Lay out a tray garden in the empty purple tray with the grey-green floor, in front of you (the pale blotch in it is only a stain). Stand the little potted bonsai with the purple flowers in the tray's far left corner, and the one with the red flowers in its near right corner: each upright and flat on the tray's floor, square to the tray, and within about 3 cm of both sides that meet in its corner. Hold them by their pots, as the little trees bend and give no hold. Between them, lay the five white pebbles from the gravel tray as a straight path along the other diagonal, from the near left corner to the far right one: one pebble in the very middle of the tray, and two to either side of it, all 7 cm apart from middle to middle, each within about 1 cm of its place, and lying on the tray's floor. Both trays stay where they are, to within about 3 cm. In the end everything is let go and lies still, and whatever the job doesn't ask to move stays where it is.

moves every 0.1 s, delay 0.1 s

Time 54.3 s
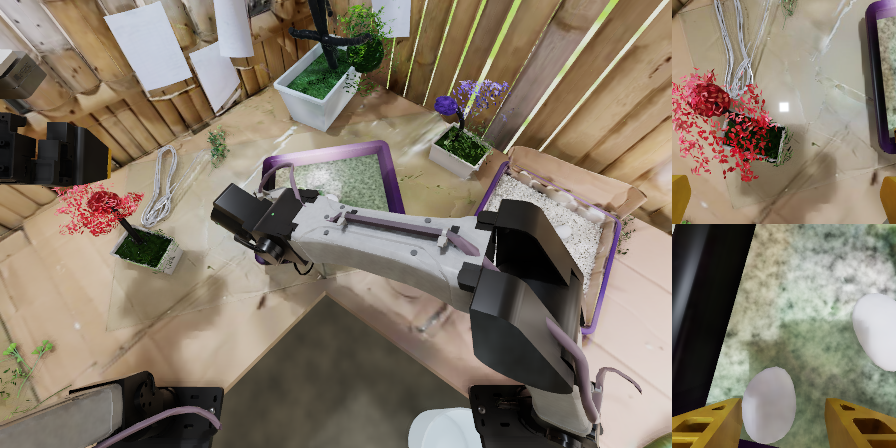C561 R475627312489590542594496533041 L415565308502588548600499498094

R513453504506515506507
R540464503505519505500
R559471507506521505500
R574482508506522504500
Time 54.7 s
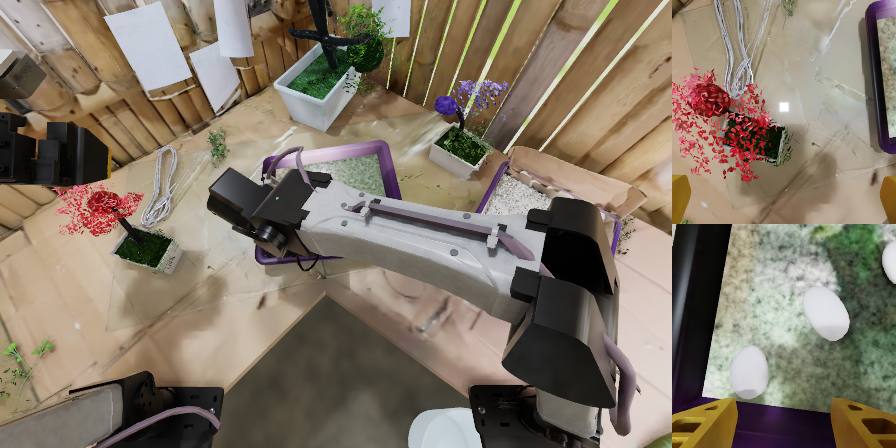C561 R482617310493590543597497522048 L415565308502588548600499498094

R580489513506523503500
R581493511505523501500
R580493510505522501500
R579493509506522501500
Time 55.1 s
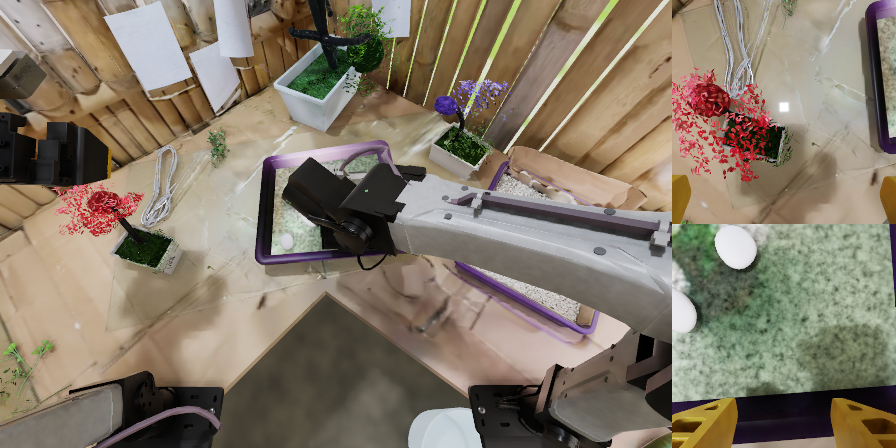C561 R509615311501590544600498501048 L415565308502588548600499498094

R579493509506521501500
R579494509505521500500
R579494509505520500500
R579495508505519499500
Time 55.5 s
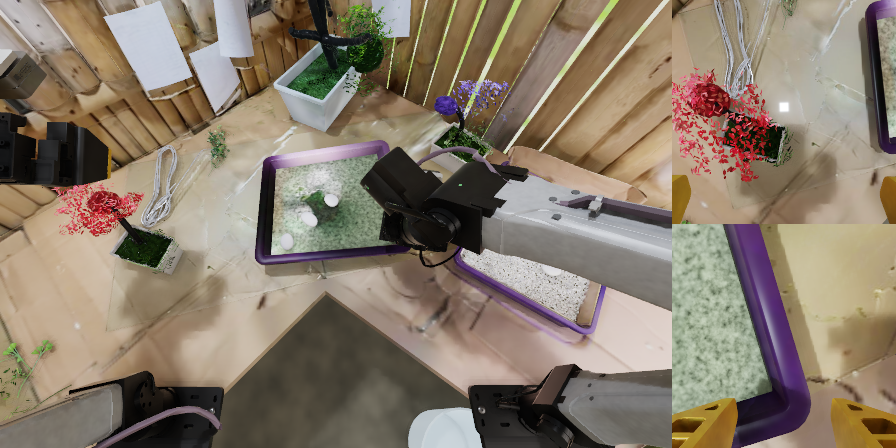C561 R536615313511589544598499478048 L415565308502588548600499498094

R579496506504518499500
R578497505503517498500
R578498505502516498500
R576499504501515499500
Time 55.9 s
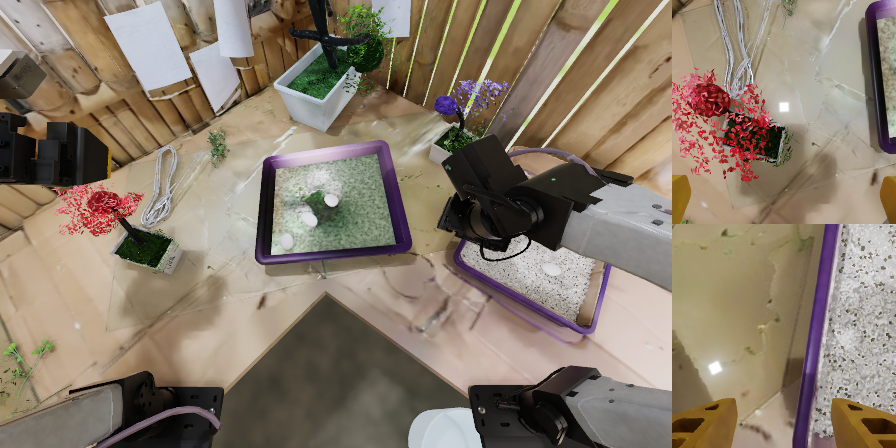C561 R564614314521588543589500455048 L415565308502588548600499498094

R576500503501514499500
R575500503501513499500
R575501502500512499500
R573501503499512499500
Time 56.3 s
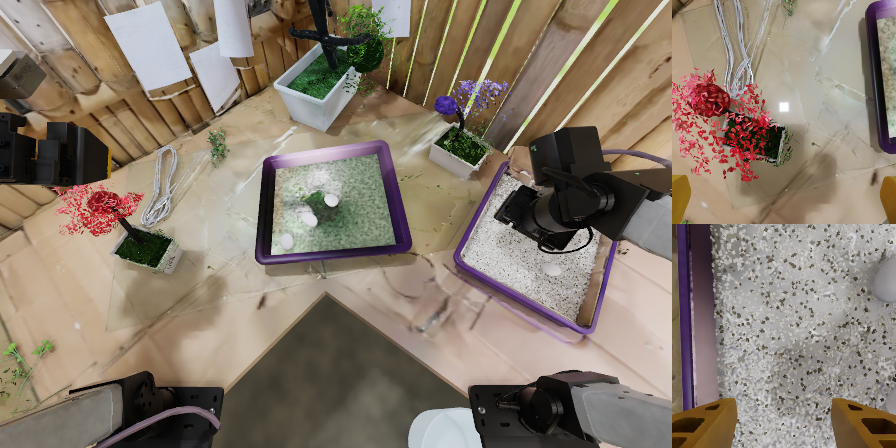C561 R591614315530587538577501436048 L415565308502588548600499498094

R572502503499511499500
R558512508499508500500
R546517514501505500500
R527518515
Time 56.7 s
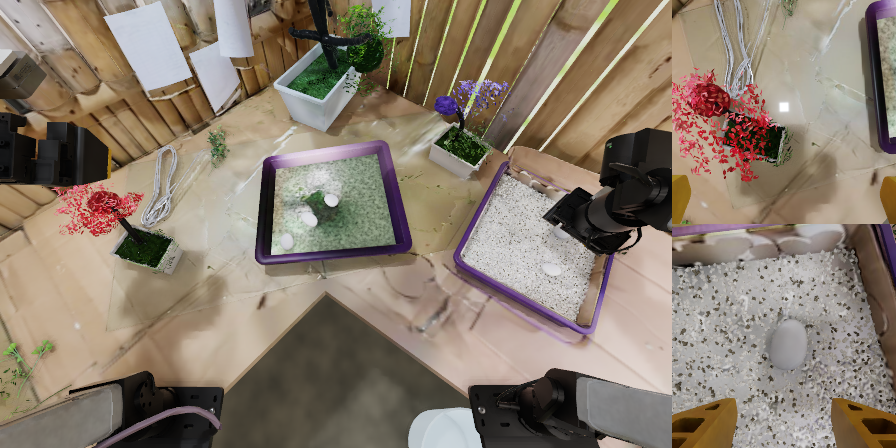C561 R614618314536588531566500425048 L415565308502588548600499498094

R515518512
R506512509
R503510503
R502508501
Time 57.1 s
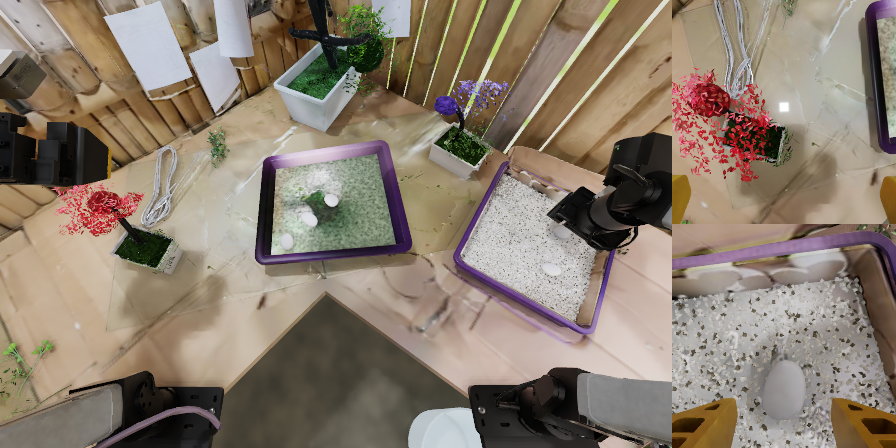C561 R619622317536587533566501425048 L415565308502588548600499498094

R503506501
R503506501
R503506501
R502505501
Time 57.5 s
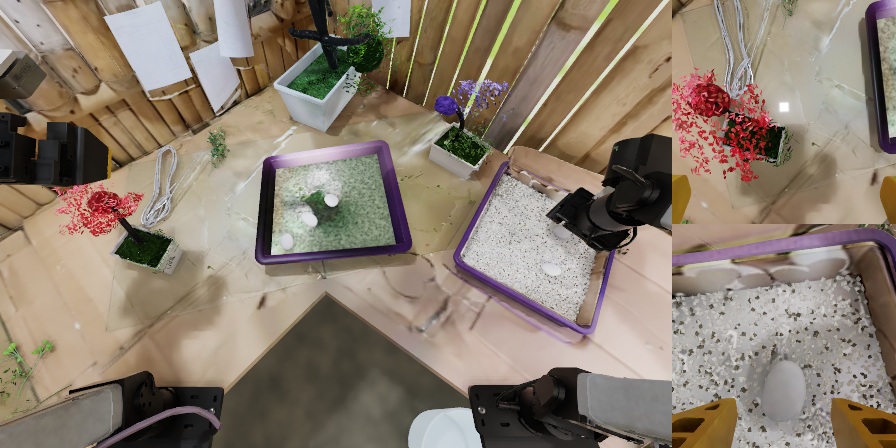C561 R619623317536587533566501425048 L415565308502588548600499498094

R501503501
hold
hold
hold
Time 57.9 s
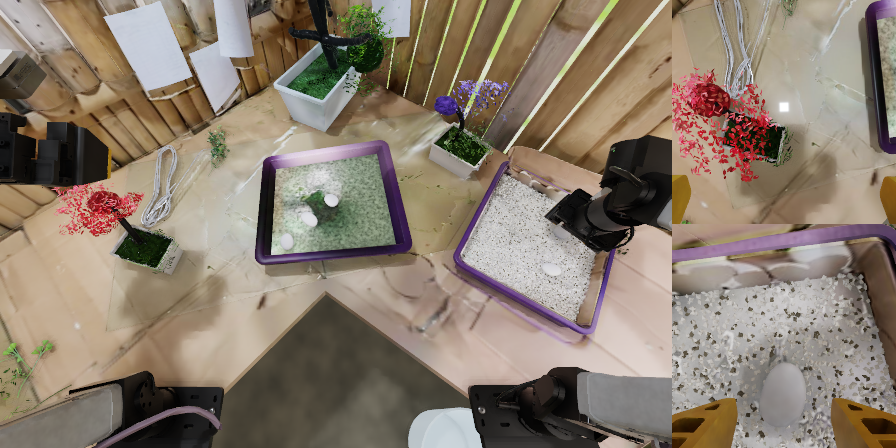C561 R619624318536588532566500425048 L415565308502588548600499498094

R502505501
R502510502
R501516500
R500518498
R500516498
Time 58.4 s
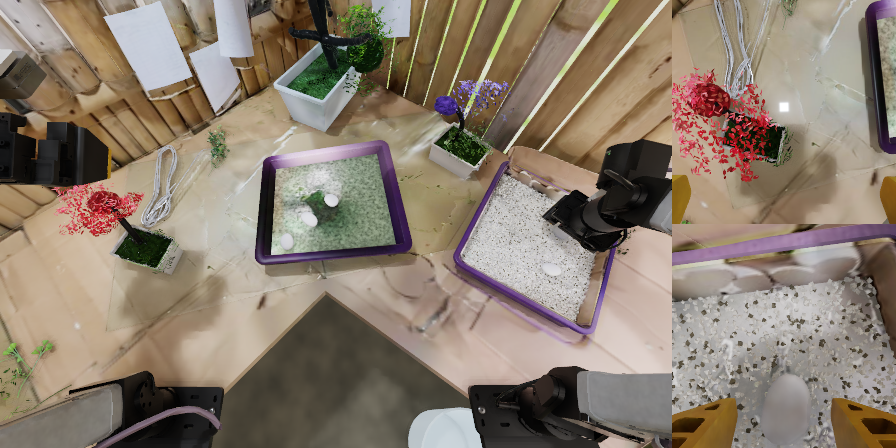C561 R620627319536587533566501424048 L415565308502588548600499498094

R500514498
R499509498
R499505498
R499503498
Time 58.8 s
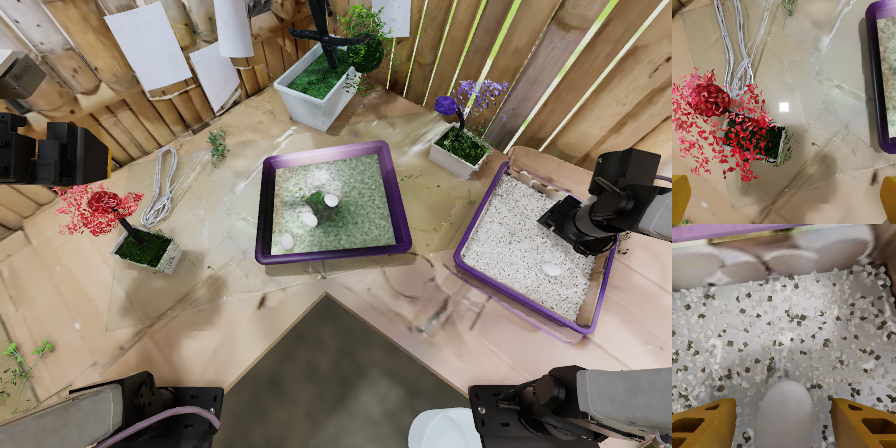C561 R620630319537587533566501424048 L415565308502588548600499498094

R499503498
R499503498
R499503498
R499503497499500500460
R499503497499500500460
R499503497499500500473
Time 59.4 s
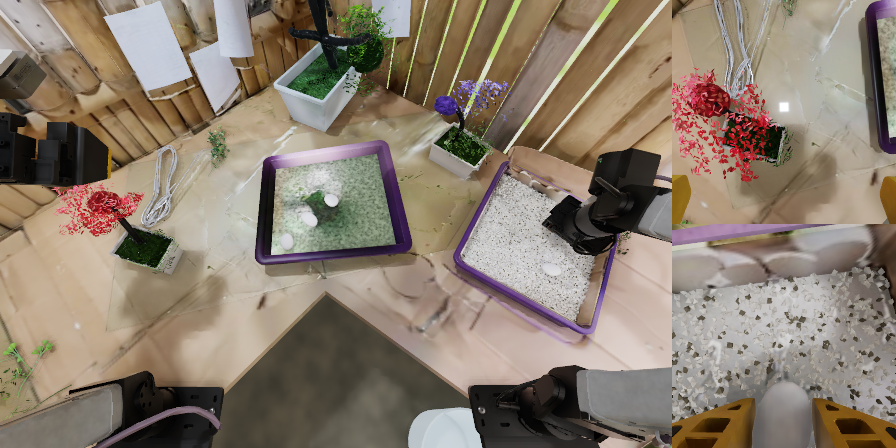C561 R620630319537587533565501424028 L415565308502588548600499498094

R498503498499500500473
R498503497499500500473
R498497498
R498492498
R497480498
R498467500
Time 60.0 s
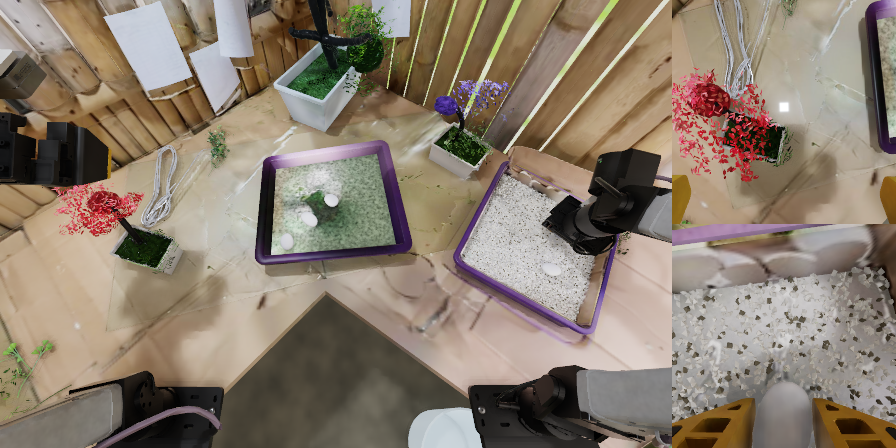C561 R620630318537587532565500424028 L415565308502588548600499498094

R499456504
R501446511507500497490
R503444517510500496490
R503449518511500496490
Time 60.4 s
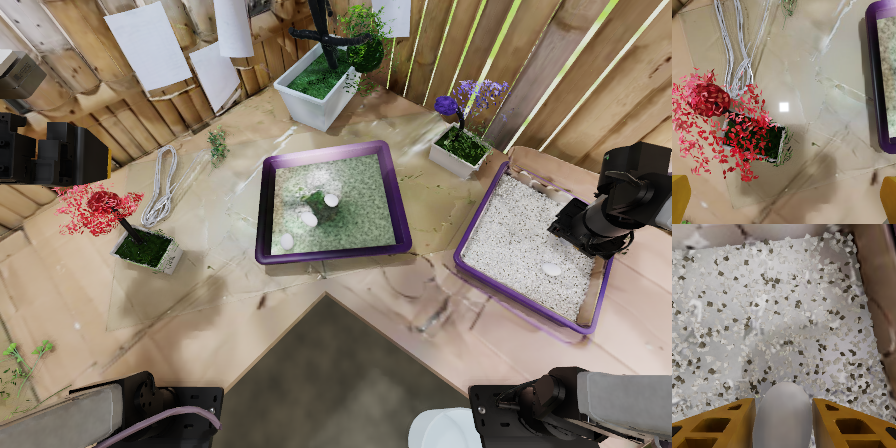C561 R618625313534591524566496425028 L415565308502588548600499498094

R502462516509500496490
R501470514508500497490
R502473514508500497490
R502473514508500497490
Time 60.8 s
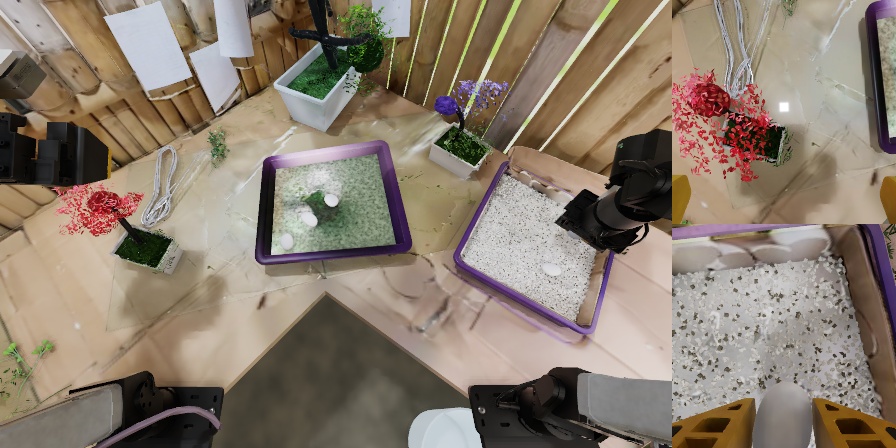C561 R618621314534591525566496425028 L415565308502588548600499498094

R502472514509500497490
R502472514509500497490
R502477512507500497490
R501487507504501498490
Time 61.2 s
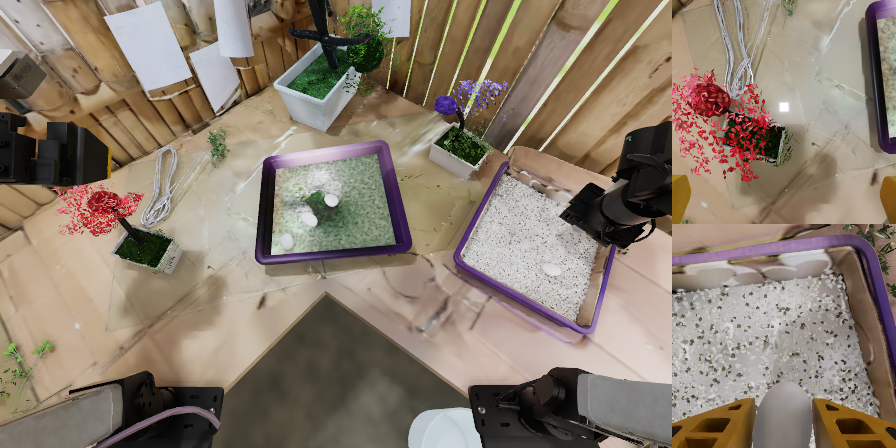C561 R619618315535589529566498425028 L415565308502588548600499498094

R500496502
hold
hold
hold
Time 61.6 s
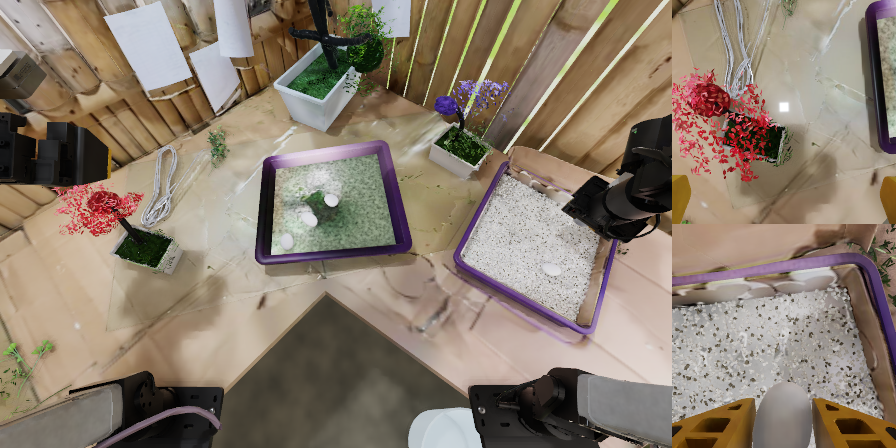C561 R619614317536588532566501425028 L415565308502588548600499498094

hold
hold
hold
hold
